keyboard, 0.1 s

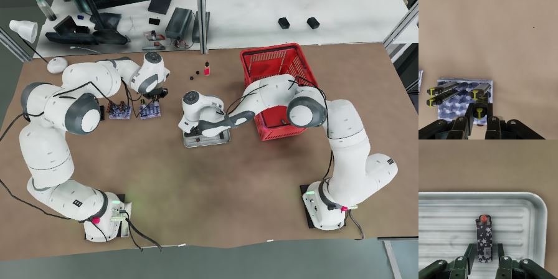R -83 1150 551, -1 100 0, -99 -1 -16, 35. L -312 1078 723, -19 98 5, 96 17 23, 20. Camera 1166, -1 91 41, 100 1 0

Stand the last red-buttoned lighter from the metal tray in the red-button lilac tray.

R> d1 f1 L> x20
